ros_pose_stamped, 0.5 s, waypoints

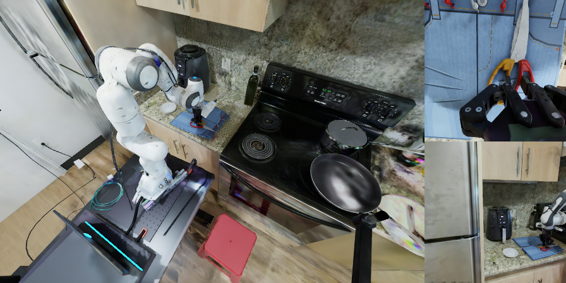R 421 -40 32, 0 0 -100, -100 7 0, 25. Camera -260 -488 881, 54 27 -80, 44 -90 -1
pose: {position: {x: 0.4210, y: -0.0399, z: 0.0322}, orientation: {x: 0.683, y: -0.730, z: -0.002, w: 0.001}}
gripper: {position: 0.0254}

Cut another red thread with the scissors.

pose: {position: {x: 0.4401, y: -0.0033, z: 0.0348}, orientation: {x: 0.683, y: -0.731, z: -0.003, w: 0.000}}
gripper: {position: 0.0000}
